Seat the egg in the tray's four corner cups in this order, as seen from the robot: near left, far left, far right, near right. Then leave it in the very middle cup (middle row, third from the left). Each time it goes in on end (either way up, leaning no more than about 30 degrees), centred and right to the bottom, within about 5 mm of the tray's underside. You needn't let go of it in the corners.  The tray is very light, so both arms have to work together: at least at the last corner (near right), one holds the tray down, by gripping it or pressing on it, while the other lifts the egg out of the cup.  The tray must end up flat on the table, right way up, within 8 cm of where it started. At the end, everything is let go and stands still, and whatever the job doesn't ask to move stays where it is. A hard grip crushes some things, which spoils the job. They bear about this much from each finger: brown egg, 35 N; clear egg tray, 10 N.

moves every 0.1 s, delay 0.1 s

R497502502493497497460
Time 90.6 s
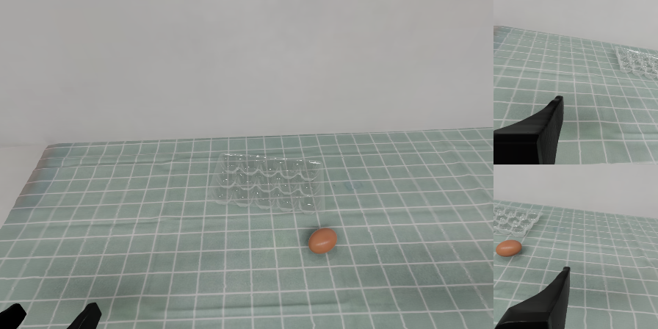C547 R587582278497534594599490506100 L442582277513540591598482494100

R494503503486494495460
R490502505482491492472
R489499507483489490491
R488500508484488488500
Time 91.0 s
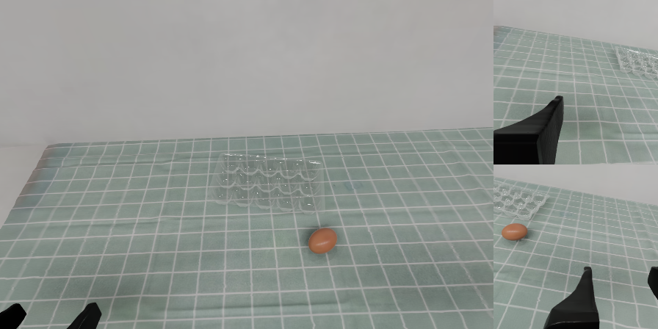C547 R584584278492551585598487517059 L442582277513540591598482494100

R488501508484487487500
R487501509485485487500
R486501510486484486500
R485502510487483486500
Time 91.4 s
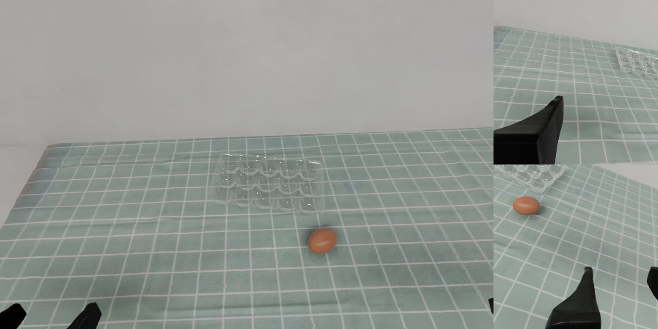C547 R580586281489568573591478535059 L442582277513540591598482494100

R483502510487483487500
R482503511488483487500
R482503511489482487500
R483503512490481486500
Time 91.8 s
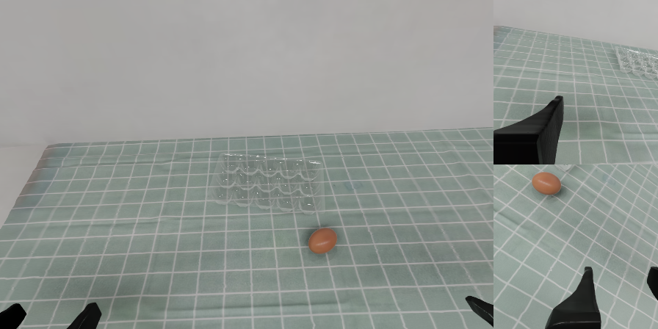C547 R574588283485579559580474555059 L442582277513540591598482494100

R483503513491480486500
R481503513491480487500
R480504513492480487500
R479504513492480487500
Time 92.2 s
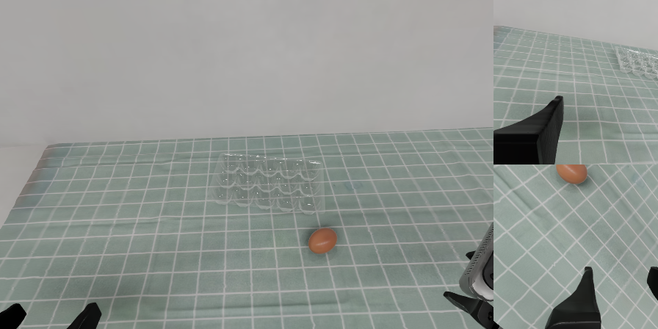C547 R568589287486587547561471573059 L442582277513540591598482494100

R479505514493480487500
R479505515494479486500
R479506515494478486500
R478504515495478487500
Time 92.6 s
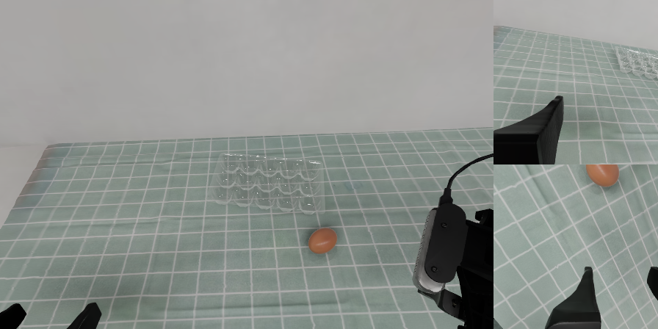C547 R561593291489593535539471587059 L442582277513540591598482494100

R478505515495478487500
R477506516495478487500
R477506516496477487500
R477506516496477487500
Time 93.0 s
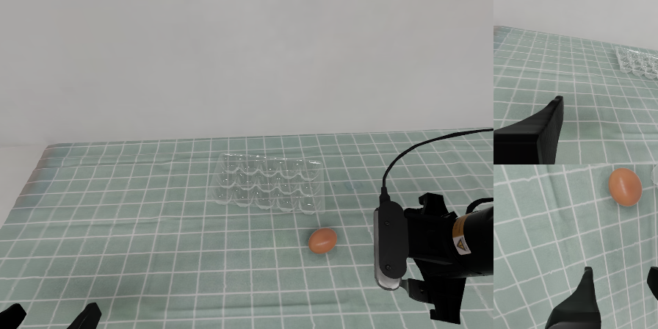C547 R552595296494596526510474596059 L442582277513540591598482494100

R477506516497477487500
R477507517497477488500
R477507517497477488500
R477507517497477488500
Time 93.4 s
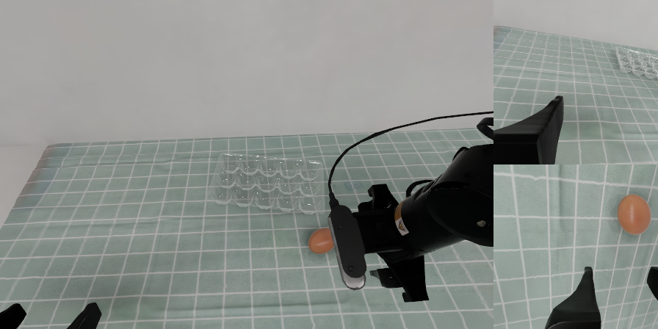C547 R545598301499598522486478597059 L442582277513540591598482494100

R477507516498477488500
R486504511499484491500
R488503510499485492500
R488503510499486493500
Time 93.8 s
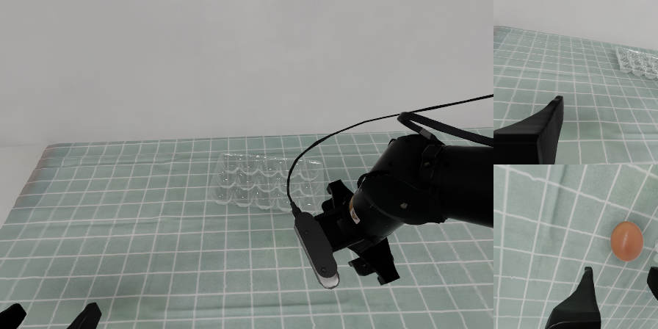C547 R538601305504598520465482592059 L442582277513540591598482494100

R487503510499486492500
R491502508499489494500
R493501507499491494500
R494500506500492495500
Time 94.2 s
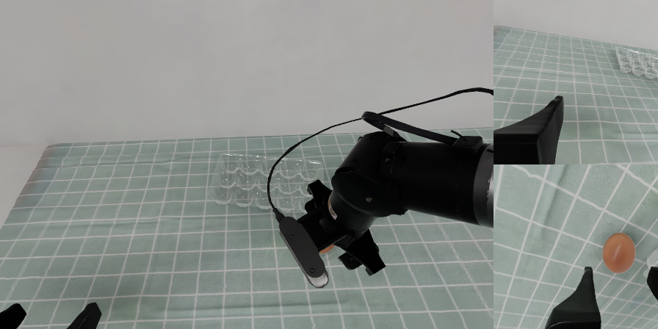C547 R534603308507598519452487587059 L442582277513540591598482494100

R494500506500492495500
R494500506500492495500
R494501506500492494500
R494501506500492494500
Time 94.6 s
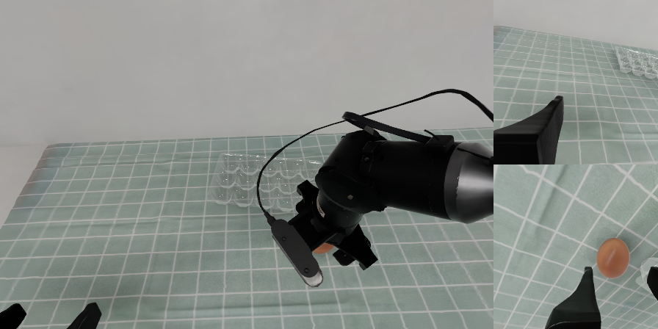C547 R532604309509598519446489583059 L442582277513540591598482494100

R496500505500494496500
R499499503500496497500
R501497503
R501497502
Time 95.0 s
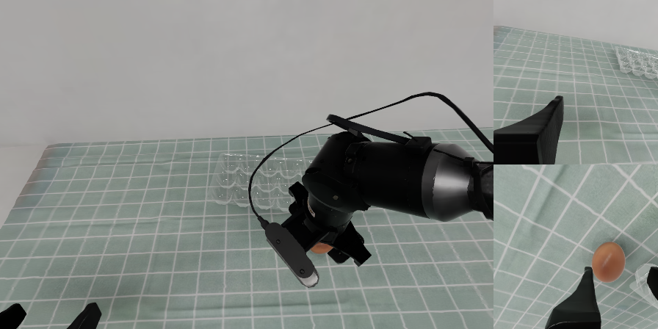C547 R531604310511598519442491581059 L442582277513540591598482494100

R501497502
R501498502
R501498502
hold
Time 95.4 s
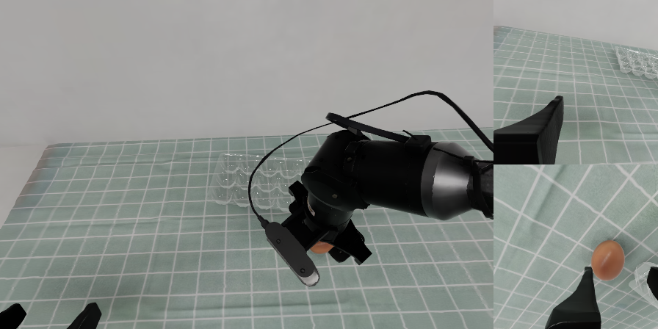C547 R531604310512597519441491580059 L442582277513540591598482494100

hold
hold
hold
R499509500499500498500
R499516499498500497500
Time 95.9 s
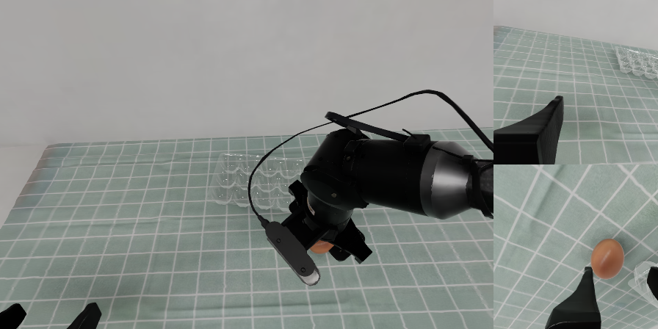C547 R531605310513597519440492580059 L442582277513540591598482494100

R499520499498501496500
R500514500498501498500
R499511501499501499500
R498509501499501499500
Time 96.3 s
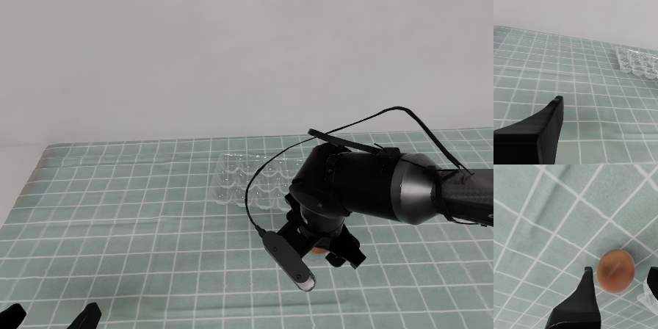C547 R531610310517597516440497580059 L442582277513540591598482494100

R498510501
R499510501499501499500
R499509501
R498509501500501499500
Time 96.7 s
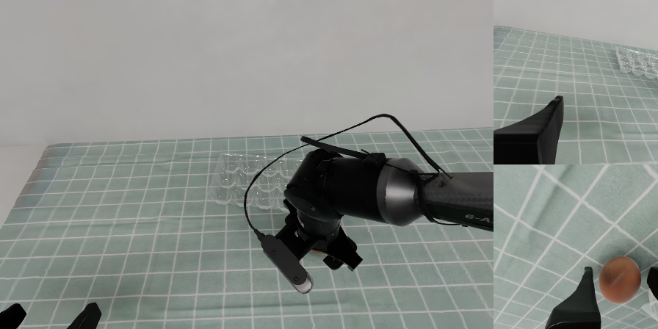C547 R531613309519597514440500580059 L442582277513540591598482494100

R498508501
R498505502
R498502502
R497501502
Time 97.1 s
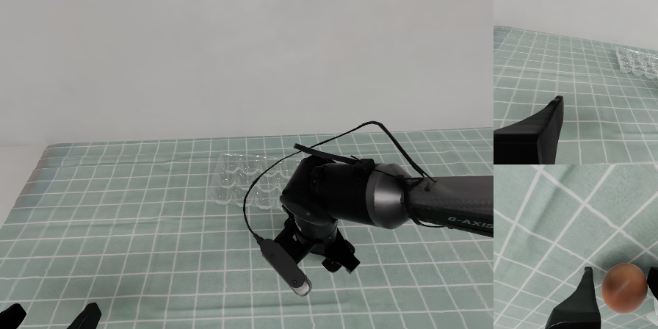C547 R532615309520597514439501580059 L442582277513540591598482494100

R497500502
R497500502
R498500501
hold
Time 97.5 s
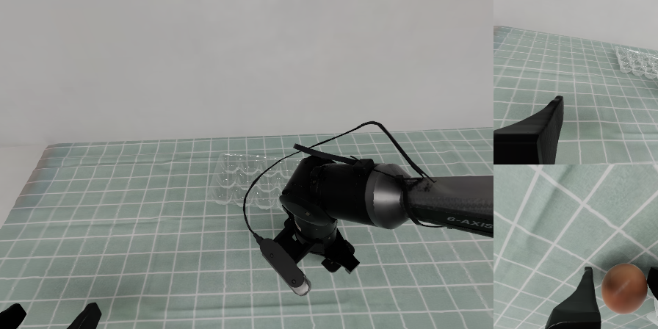C547 R531615309520597514440501580059 L442582277513540591598482494100

hold
hold
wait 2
R501500500499500499494
R501500500499500499494
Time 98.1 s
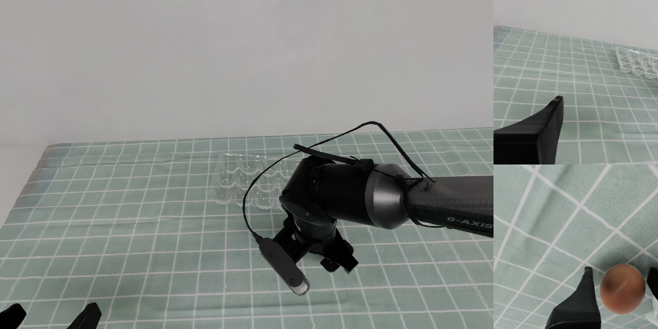C547 R531615309520597514440500580057 L442582277513540591598482494100

R500500500500500499489
R500500500500500500489
R500500500500500500489
R501500500499500500489
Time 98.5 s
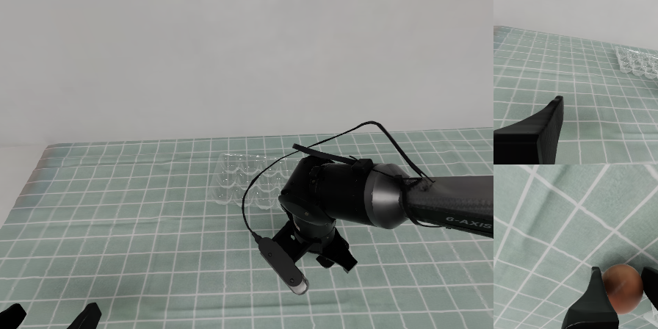C547 R531615310520597515440500580042 L442582277513540591598482494100

R500500500499500500489
R500500500500500500489
R500500499500500500494
R501500499500500500494
